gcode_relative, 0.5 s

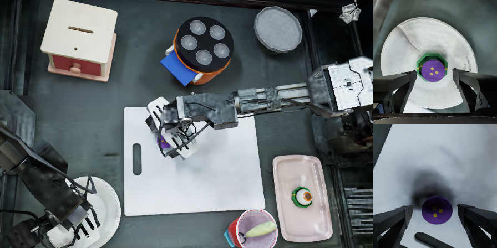R -23 64 22, 0 0 -100, -85 -53 0, 62. L -189 262 49, 1 0 -100, 85 53 1, 53. Camera -249 213 854, 30 -24 -92, -7 -97 23

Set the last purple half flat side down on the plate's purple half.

T1 G91 G1 X0.0 Y-0.2 Z-1.0 A0.1 B-0.1 C-0.1 S29.3
T2 G91 G1 X0.0 Y0.0 Z0.0 A0.0 B0.0 C0.0 S53.4
